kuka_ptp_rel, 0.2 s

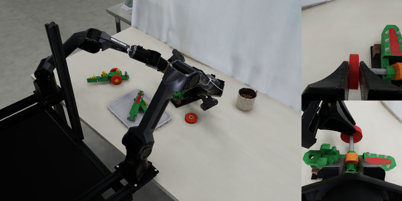R joints -20 128 -78 67 53 54, 459 -175 57, 27 71 -64, 95 -30 7, 24. L joints -47 140 -111 42 32 -59, 477 -95 80, 68 -20 -71, -30 -96 -2, 14. Camera -424 -796 967, 52 52 -68, 71 -70 0

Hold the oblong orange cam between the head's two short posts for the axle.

R: PTP_REL {A1 0.25, A2 -1.30, A3 2.69, A4 2.67, A5 -2.46, A6 -4.65}
R: GRIP(0.0)
L: PTP_REL {A1 -0.06, A2 -0.05, A3 0.19, A4 0.11, A5 -0.24, A6 -0.15}
L: GRIP(0.0)
